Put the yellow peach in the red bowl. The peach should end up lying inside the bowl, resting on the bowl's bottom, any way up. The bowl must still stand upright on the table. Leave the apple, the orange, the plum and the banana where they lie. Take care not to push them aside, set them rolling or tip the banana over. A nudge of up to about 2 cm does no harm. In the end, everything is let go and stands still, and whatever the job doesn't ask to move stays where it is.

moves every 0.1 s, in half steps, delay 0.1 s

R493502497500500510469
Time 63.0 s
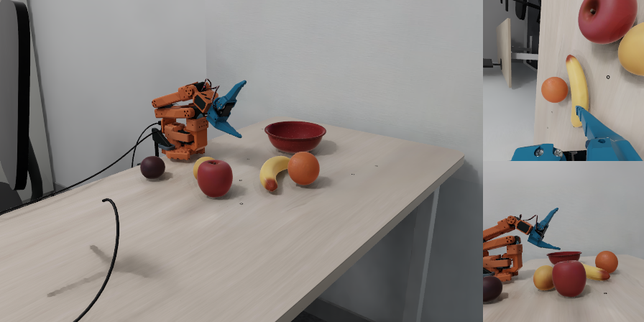C520 R501584527564556447449582525111

R485502493498500518469
R476504490498502528479
R470504489500502534495
R468504488504500537500
R468504488505500535500
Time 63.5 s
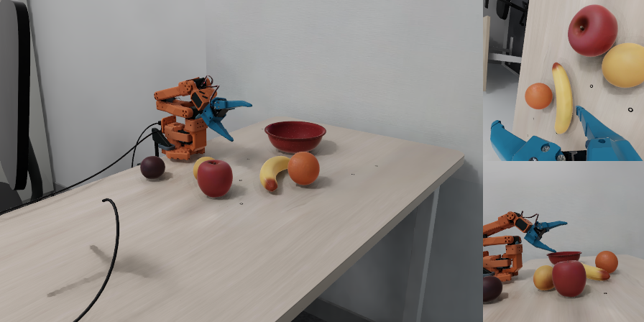C520 R496586525550570448432568526080

R468504488507500534500
R466504490510498535500
R466504490514498534500
R466504487517496532500
R468504488519494531500
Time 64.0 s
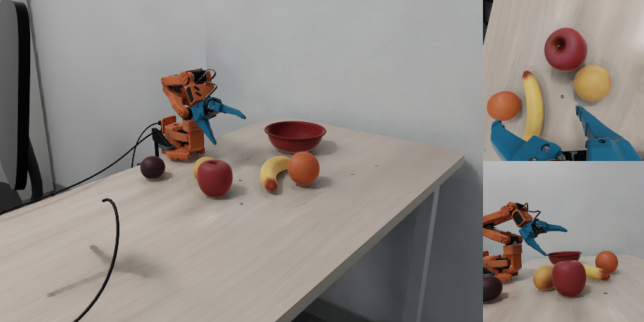C520 R487589523525587457413540530080

R468504488522494528500
R468506488524492524500
R469506490527492521500
R483502493515494511500
R488502494513492508500
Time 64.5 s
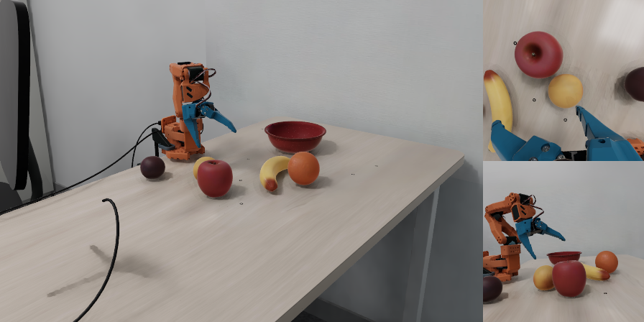C520 R479591521506597478405513529080

R485504493517490510500
R484504494517492507500
R489500495511496505500
R491500494509494503500
R489502495513490505500
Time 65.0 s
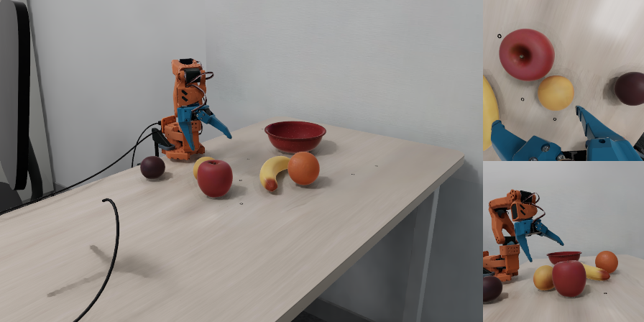C520 R476593520501600491403503524080

R489504495517490503500
R488504494514490502500
R494500495508494501500
R498496497
R499496498
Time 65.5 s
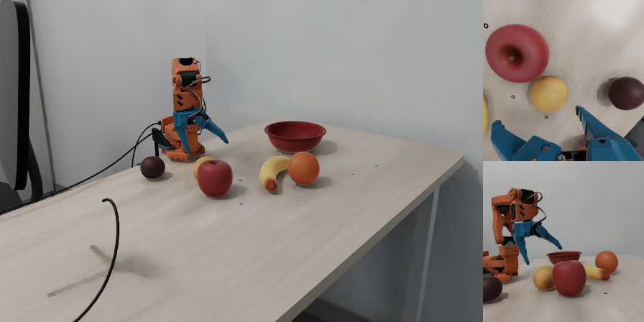C520 R474594519499600503402498518080

hold
R500496497
R500496497
hold
hold
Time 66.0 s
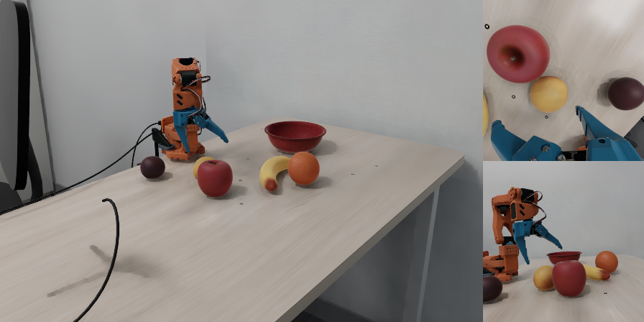C520 R474594519499600502402499517080

hold
R500518500
R500534500500502500500
R500542500
R503538500500500500500
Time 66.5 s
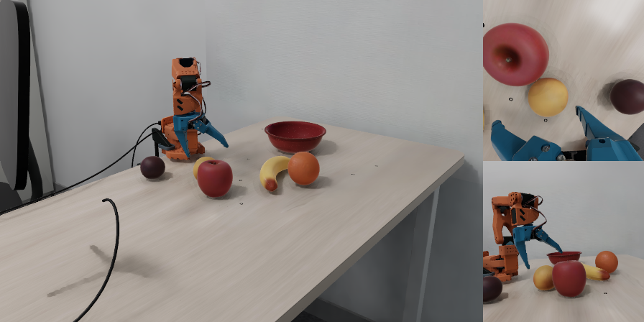C520 R474597519499600503401498517080

R503532500
R503528500
R501522502500500500500
R501514502
R504512499498498501500
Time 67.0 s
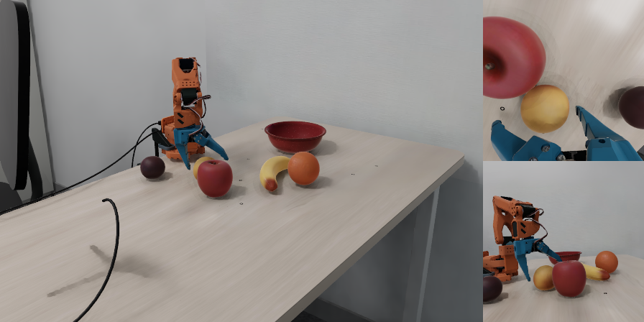C520 R474604519499600503402498517080

R507514500
R506516501500498500500
R506512501
R506510501500498500500
R506508498497496500500
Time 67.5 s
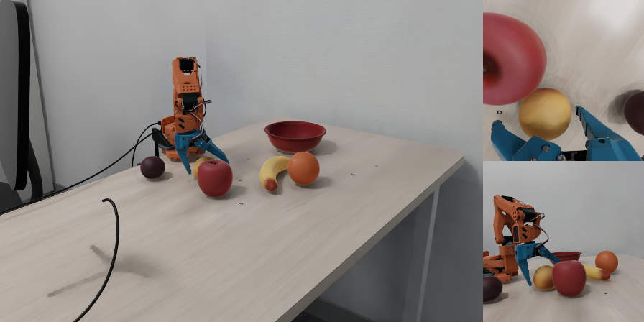C520 R474607518499600503401498516080

R503506500
R503504500
R503504500
hold
hold
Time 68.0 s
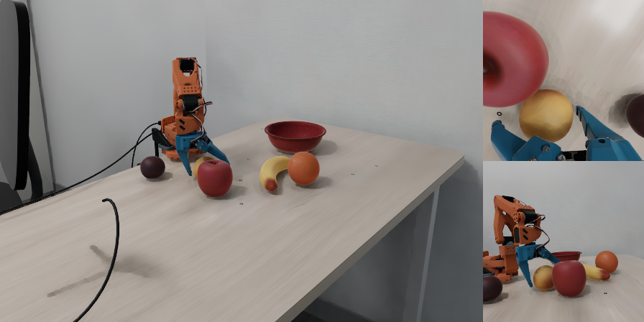C520 R474607518499600502401498515080

hold
hold
hold
R500500500500500500460
R501500502500500500460
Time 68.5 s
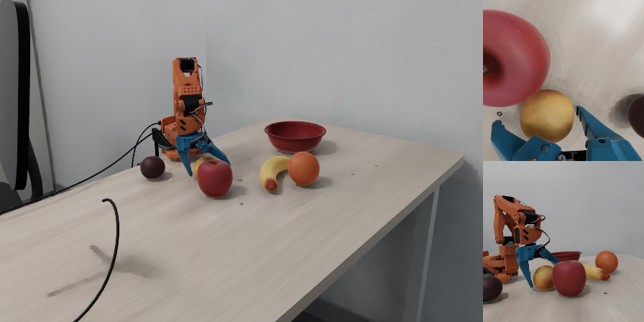C520 R475608518499600502401499515074

R501500502500500500460
R498500501503500500460
R497500502503500500460
R500502503503502500460
R501486504
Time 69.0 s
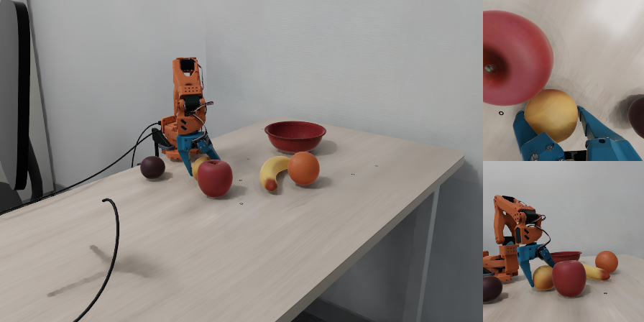C520 R475607518499600501401499513059

R500468510
R510452518497496500490
R521440517491492497490
R535446522491488497490
R542456529491484497490
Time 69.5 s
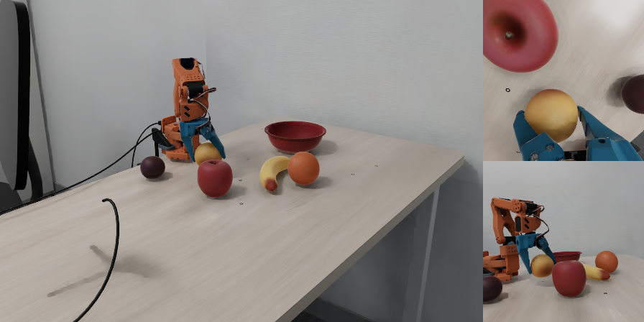C520 R477600524498600505400497510059

R546462534491480497490
R548466534489476495490
R551472535491474494490
R551476538493472493490
R552478539493472493490
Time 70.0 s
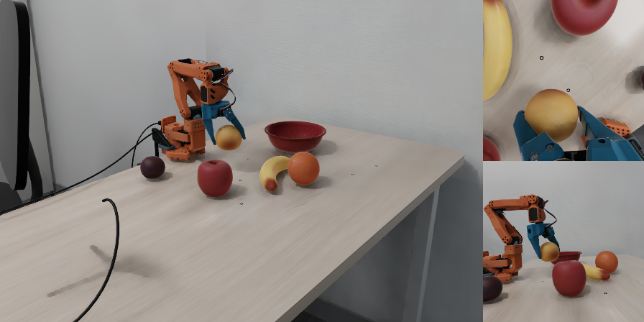C520 R489593533498600501401498489059

R553478541494474492490
R551482542495476493490
R551484545498478494490
R551486545498482494490
R553488544498484494490
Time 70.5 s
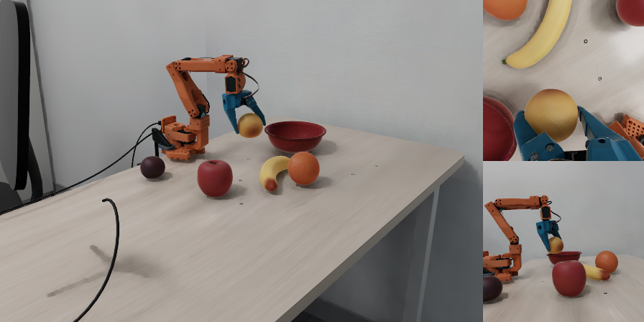C520 R502589544503600497405502468059

R553490544500488493490
R552490547500492493490
R554490545500494490490
R555492547500496490490
R553494548501500492490
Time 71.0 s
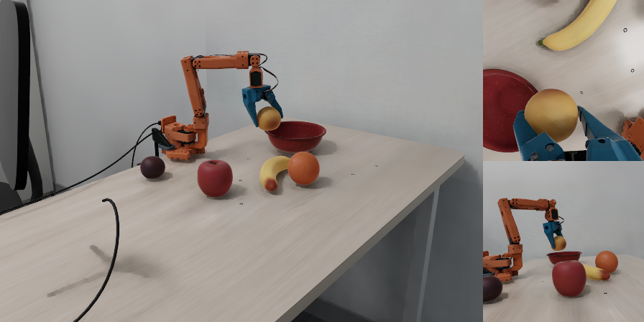C520 R514588556504600498408503461059

R553496548503502491490
R532496529501500492490
R528496527503502493490
R535496529503506493490
R532498532503502493490
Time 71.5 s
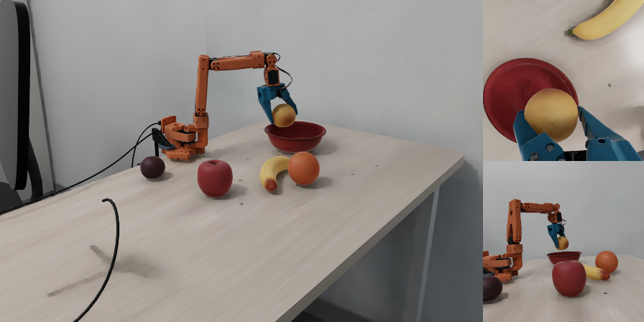C520 R524589565508600499408507462059

R517496517
R513498515502502496490
R517498517502504496490
R516498516
R514496512502504496490
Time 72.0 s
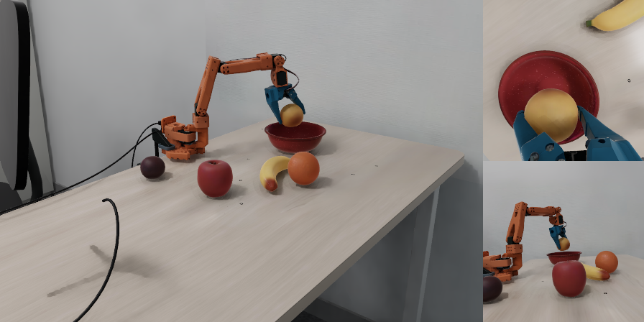C520 R529591570510599499407510464059

R511498512
R511496512
R511496512
R510496510502504496490
R506494508
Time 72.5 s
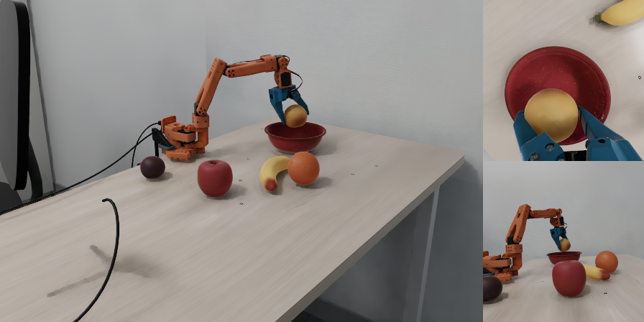C520 R532592572511599500407510466059

R503492505
R504492502
R503492500
R501492502
R501492502
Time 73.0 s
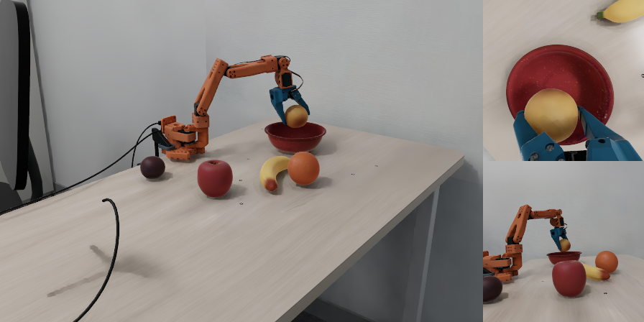C520 R532592573511599500406511466059

R501494502
R501496502
hold
hold
hold
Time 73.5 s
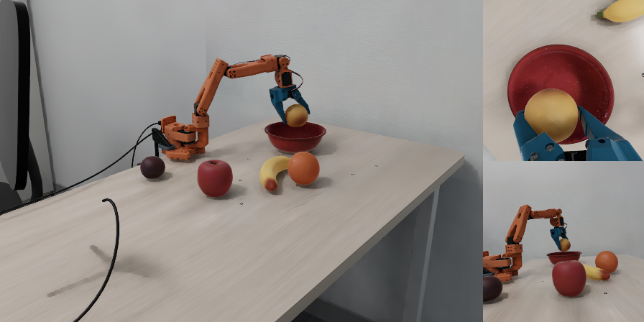C520 R532592573512599500406511467059

hold
R498520501
R496540501
R496546501
R500534500
R500528500
R501524502
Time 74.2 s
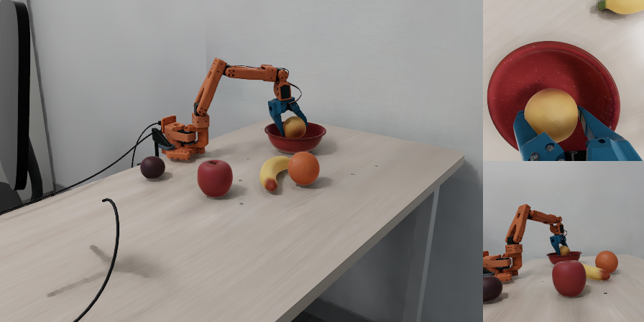C520 R531600573510599500406510467059

R500520500
R498514501
R500514500
R501516502
R500518500
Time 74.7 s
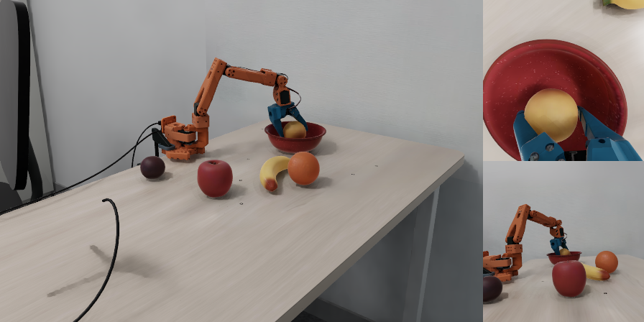C520 R532603573512599501406512467059

R499516498
R500512500
R500512500
R497508500
R498506501
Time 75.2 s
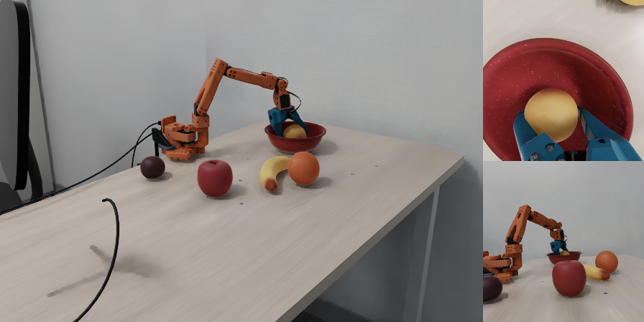C520 R532606573512599500406511467059

R501504502
hold
hold
hold
hold
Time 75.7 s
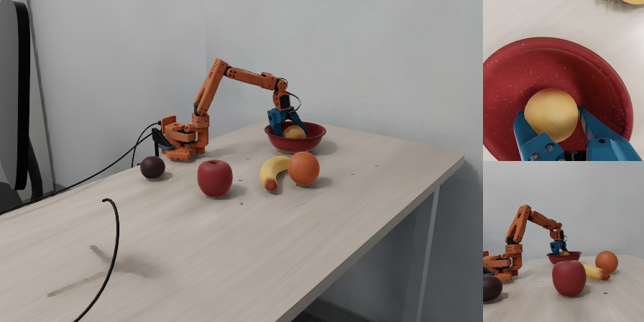C520 R531606573512599500406511467059

hold
R499502498498500501518
R500500500498500501518
R500500500500500500515
hold
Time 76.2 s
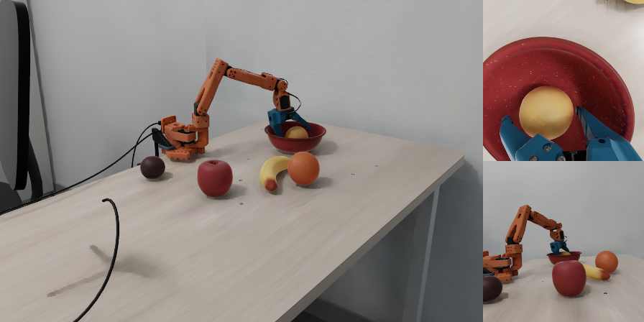C520 R531606573512599500406511467074

hold
hold
hold
R496486498
R491474497
R491456497
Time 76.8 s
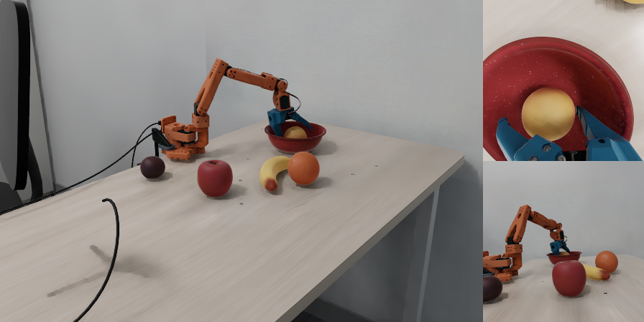C520 R531606573512599500406511467075

R492444496
R499438498
R500436500
R502442499501500492500
R502448499502498486500
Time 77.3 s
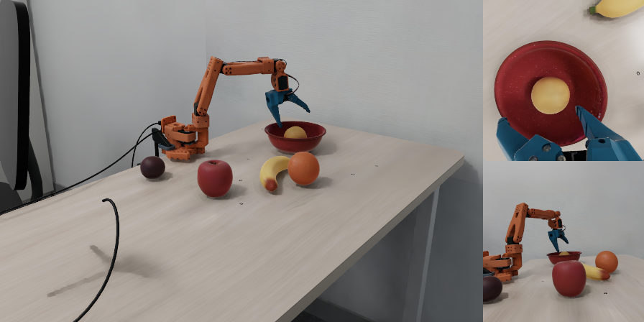C520 R529593573511599500406510467075

R502468499503500491500
R502488499
R499496498
R499496498
R500496497
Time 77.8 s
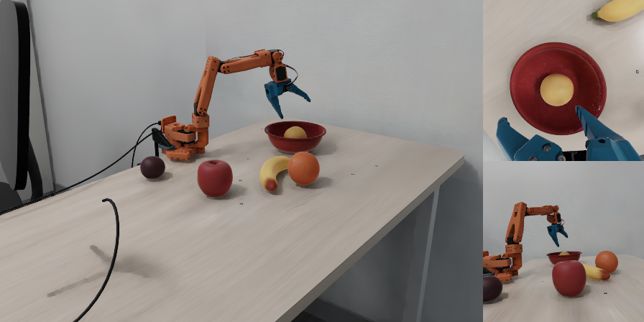C520 R530588573516599501407515467075

R500496497
hold
hold
hold
hold
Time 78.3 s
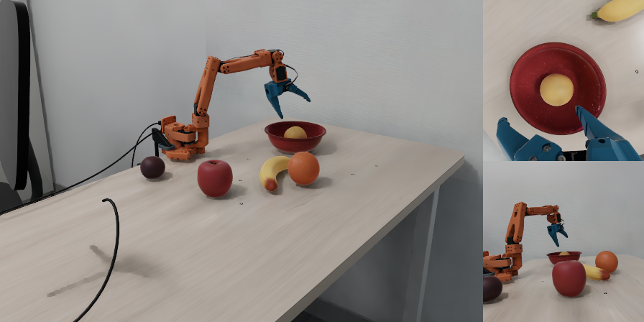C520 R530588573515599501407515467075

hold
hold
hold
hold
hold
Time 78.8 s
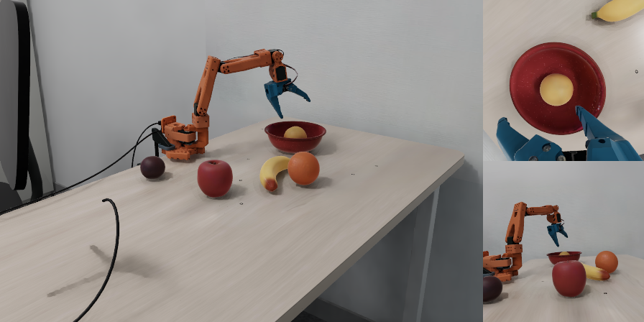C520 R530588573515599501407515467075

done
